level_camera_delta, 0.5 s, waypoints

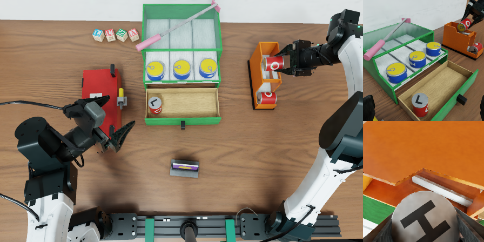R 327 648 417, -53 79 31, 8 41 -91, 44. L -143 549 208, 68 21 70, 72 0 -70, 94. Camera 785, 2 95 32, 100 -3 0

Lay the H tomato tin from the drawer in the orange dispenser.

R497519498495499501456 L500500500
